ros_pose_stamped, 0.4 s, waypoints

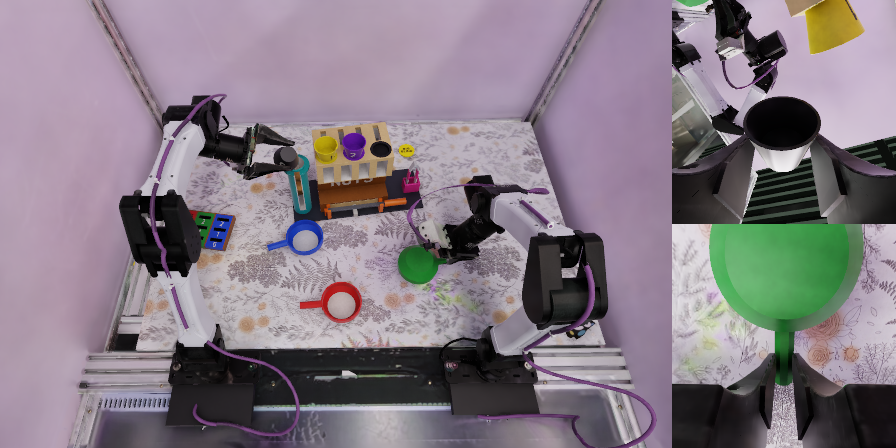R 248 -241 66, -7 46 -88, 98 17 1, 16. L 383 136 294, 5 -92 -39, 90 -13 41, 47. Camera -180 15 967, 50 2 -86, 0 -100 -2
right_pose: {position: {x: 0.2475, y: -0.2411, z: 0.0656}, orientation: {x: -0.622, y: -0.745, z: -0.160, w: 0.180}}
right_gripper: {position: 0.0159}
left_pose: {position: {x: 0.3832, y: 0.1361, z: 0.2935}, orientation: {x: 0.698, y: 0.456, z: -0.278, w: 0.477}}
left_gripper: {position: 0.0469}

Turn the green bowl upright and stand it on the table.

right_pose: {position: {x: 0.2435, y: -0.2425, z: 0.0714}, orientation: {x: -0.622, y: -0.745, z: -0.155, w: 0.182}}
right_gripper: {position: 0.0002}
left_pose: {position: {x: 0.3493, y: 0.1327, z: 0.3131}, orientation: {x: 0.803, y: 0.358, z: -0.114, w: 0.464}}
left_gripper: {position: 0.0362}
